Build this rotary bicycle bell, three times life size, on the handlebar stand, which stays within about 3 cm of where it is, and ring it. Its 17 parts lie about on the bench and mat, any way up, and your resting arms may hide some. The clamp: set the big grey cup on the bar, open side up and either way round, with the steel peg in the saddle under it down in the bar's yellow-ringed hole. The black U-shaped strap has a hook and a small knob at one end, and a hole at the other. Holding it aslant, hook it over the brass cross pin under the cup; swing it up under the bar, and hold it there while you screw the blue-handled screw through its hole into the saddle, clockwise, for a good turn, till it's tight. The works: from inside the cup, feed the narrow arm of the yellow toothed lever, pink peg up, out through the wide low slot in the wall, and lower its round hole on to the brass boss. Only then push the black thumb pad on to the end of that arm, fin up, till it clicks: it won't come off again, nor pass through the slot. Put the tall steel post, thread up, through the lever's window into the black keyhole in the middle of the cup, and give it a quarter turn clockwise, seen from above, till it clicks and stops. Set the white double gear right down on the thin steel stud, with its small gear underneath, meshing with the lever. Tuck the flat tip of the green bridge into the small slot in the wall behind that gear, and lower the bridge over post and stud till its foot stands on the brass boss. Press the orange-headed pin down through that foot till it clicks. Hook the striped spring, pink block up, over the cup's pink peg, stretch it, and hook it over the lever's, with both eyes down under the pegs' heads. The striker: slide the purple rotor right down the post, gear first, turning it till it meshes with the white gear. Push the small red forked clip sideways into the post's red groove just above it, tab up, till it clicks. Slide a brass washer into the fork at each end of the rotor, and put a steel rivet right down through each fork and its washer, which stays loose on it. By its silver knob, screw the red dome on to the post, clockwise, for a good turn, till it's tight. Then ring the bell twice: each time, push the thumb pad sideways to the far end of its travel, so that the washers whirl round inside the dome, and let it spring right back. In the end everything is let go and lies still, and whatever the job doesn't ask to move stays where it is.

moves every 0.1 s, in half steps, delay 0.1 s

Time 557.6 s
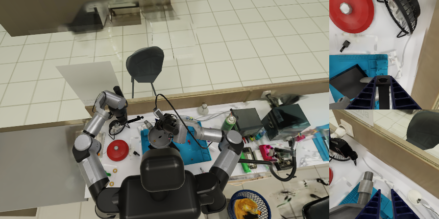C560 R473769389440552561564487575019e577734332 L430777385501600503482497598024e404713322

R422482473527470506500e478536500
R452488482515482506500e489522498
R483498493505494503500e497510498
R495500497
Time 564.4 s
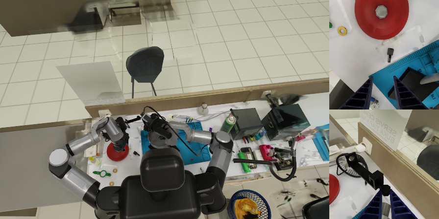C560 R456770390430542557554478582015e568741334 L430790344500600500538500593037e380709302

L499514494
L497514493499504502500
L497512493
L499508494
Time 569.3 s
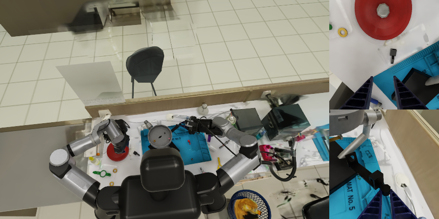C560 R520799390419551529514469594015e597720319 L430793343500600500540500592037e380710302

hold
hold
hold
R488506489499494497490e497500505
R470516470499484494490e489498512
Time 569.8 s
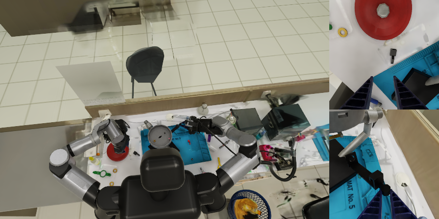C560 R519799390419552528513469594015e596720320 L430793343500600500540500592037e380710302

R463516465499482494490e487498515
R479510478499490497490e493498507
R495502494
hold
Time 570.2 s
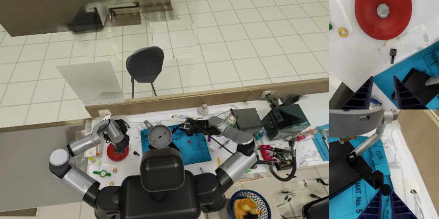C560 R515801386418554521505469595015e594719321 L430793343500600500540500592037e380710302

hold
hold
R483500489e500494500
R450496463e501488498
R422490437e501486498
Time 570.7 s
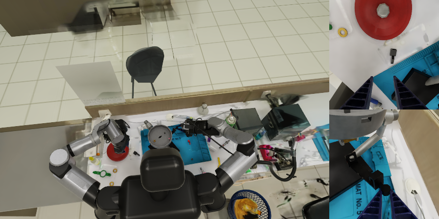C560 R509801381419554522505468595015e594718321 L430793343500600500540500592037e380710302

R432488439e501488498
R468492469e501494498
R496498495
R502500501
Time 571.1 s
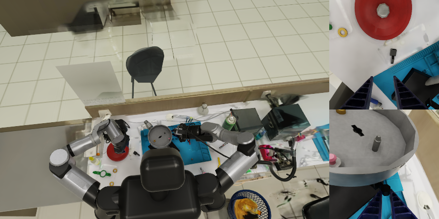C560 R502800375418554521504469595015e594717321 L430793343500600500540500592037e380710302

hold
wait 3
R495494497499502497490
R490488493501504496490
R487482491
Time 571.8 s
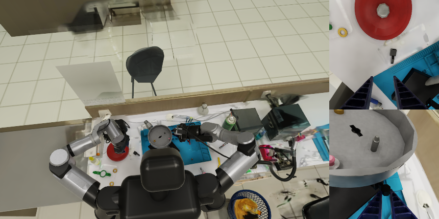C560 R502799375420555523506469595015e594715321 L430793343500600500540500592037e380710302

R490484490
R492482494
R492482494
R490492493497500505490
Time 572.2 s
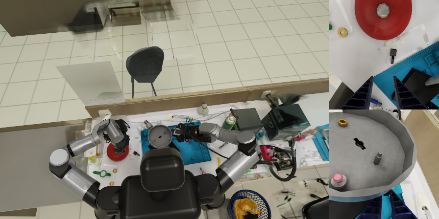C560 R499795374419555523506469595015e594713321 L430793343500600500540500592037e380710302

R490504490494500508490
R495508494497500505490
R493506495497500505490
R492506494495500507490
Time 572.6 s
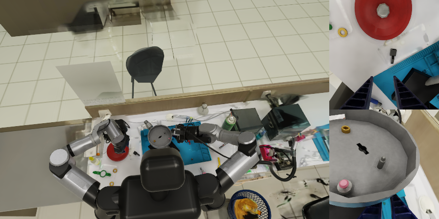C560 R498796372417552522507472596015e595715321 L430793343500600500540500592037e380710302

R493508495495500504490
R498508499498500503490
R502508501498500503490
R503512502495500504490
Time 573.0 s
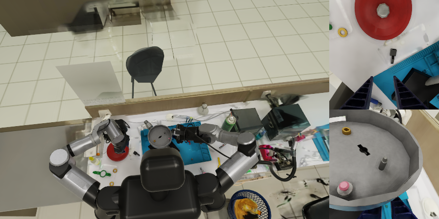C560 R498797372416550520508474596015e595717321 L430793343500600500540500592037e380710302

R501506503
R502506501
R500506500498500503490
R502508501
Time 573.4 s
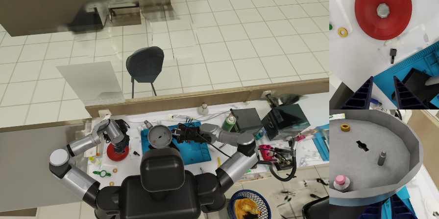C560 R498798372415549519508476597015e595719321 L430793343500600500540500592037e380710302

R502508501498500503490
R501506503
R502506501490500510490
R500508500484500520490
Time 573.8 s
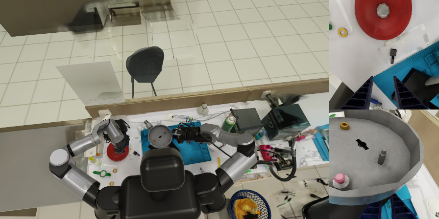C560 R498799372412544517509482598015e594723321 L430793343500600500540500592037e380710302

R502508501485500519490
R502508501486500517490
R500508500485500519490
R500508500491502513490
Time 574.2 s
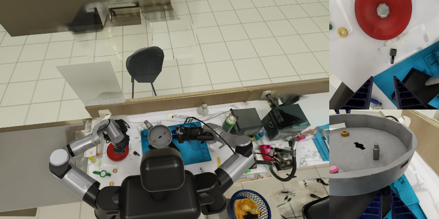C560 R497800372407534513511493599015e593730321 L430793343500600500540500592037e380710302

R500506500491502513490
R500506500486500517490
R500508500488500514490
R501506503495500504490
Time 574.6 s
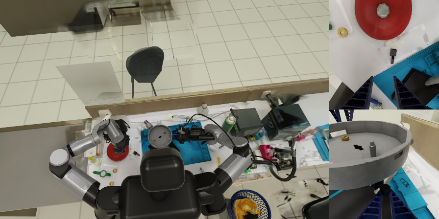C560 R497801372404525510511502599015e592734321 L430793343500600500540500592037e380710302

hold
hold
hold
hold
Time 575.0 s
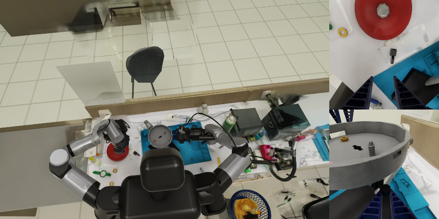C560 R497801372404526510511501599015e591735321 L430793343500600500540500592037e380710302

R503502499501500498490
R503500499502500497490
hold
hold
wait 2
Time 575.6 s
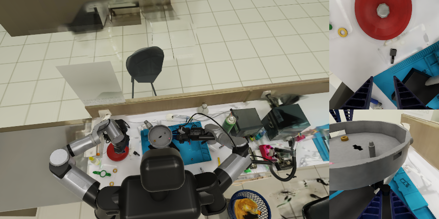C560 R497801372404527510511501599015e591734321 L431793343500600500537500593037e381711303

L523512484500490500500
L544524467501482503500
L558530455498482503500
L540518469499490502500
L539518471499490502500
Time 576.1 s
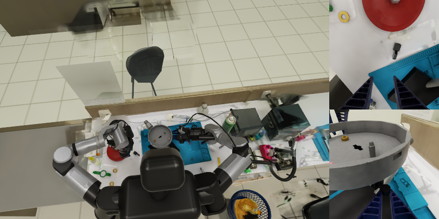C560 R497801372404527510511501599015e591734321 L439797337498600499527501596037e383713307

L549522468501482503500
L558526457501482503500
L539516471501488503500
L538518470499488502500
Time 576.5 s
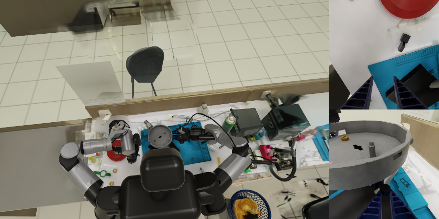C560 R497801372404527510511501599015e591734321 L449802330496600499511501599037e389717313

L546522468501482503500
L557526456499482504500
L538518470501490503500
L536518472501490503500
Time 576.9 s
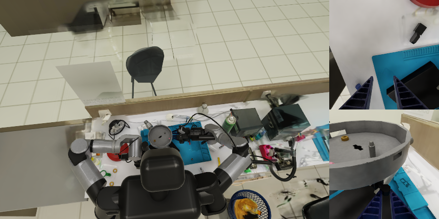C560 R497801372404527510511501599015e591734321 L458807323494600499498501600037e397721319

L545522466501482503500
L557526456498482503500
L535518470499488502500
L535520473501488503500
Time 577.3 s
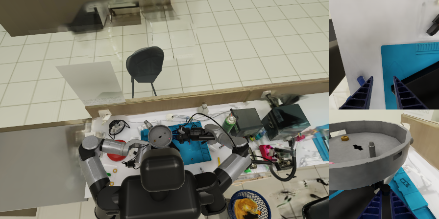C560 R497801372404527510511501599015e591734321 L467811317493600498485501599037e407727323

L545524466499480504500
L553526458498482503500
L532518474501488503500
L527516478501490503500
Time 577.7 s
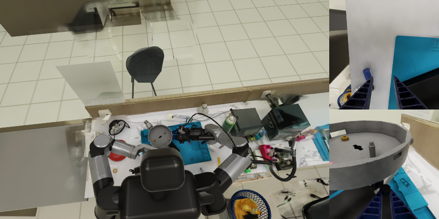C560 R497801372404527510511501599015e591734321 L475815311491600497475501597037e416732326

L526516479501488503500e535530502
L526514479499490502500e533528501
L523510484499492502500
L520508489500494500500
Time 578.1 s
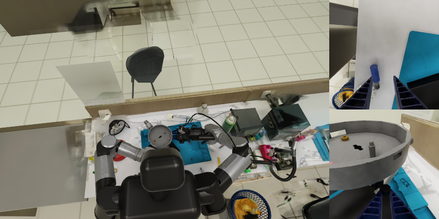C560 R497801372404527510511501599015e591734321 L480818307490599496467500594037e423737326

L514508490500494500500
L510506490
L508506491501496503500
L509506494
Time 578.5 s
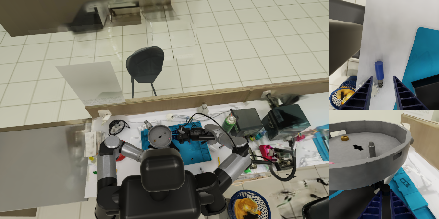C560 R497801372404527510511501599015e591734321 L483819305490599496463500593037e426738326

L509504494499496502500
L507504493
L505502493
L501502498
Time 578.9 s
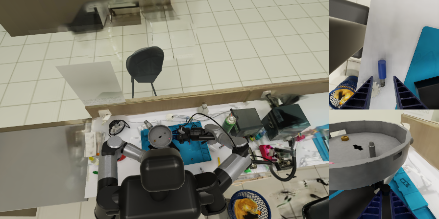C560 R497801372404527510511501599015e591734321 L484820304489599495462500592037e428739326

hold
hold
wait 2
L498518496501500498500
L496534495502500497500
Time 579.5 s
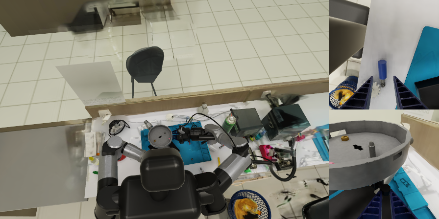C560 R497801372404527510511501599015e591734321 L484821305490599496462500592037e427740326

L494536491
L493528495499500497500
L497520498e483522489
L497516498e488524489
